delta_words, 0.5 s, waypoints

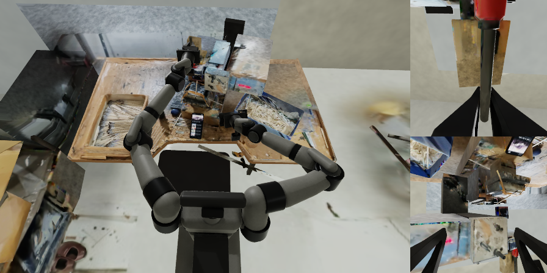R 121 863 655, -17 51 84, -98 -1 -20, 89. L -68 628 878, 10 0 99, -99 0 10, 12. Camera 1192, 0 86 52, 100 1 0

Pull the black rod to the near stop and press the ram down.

R right 0 L left 3 down 9 near 9 tipnear 1 close 4
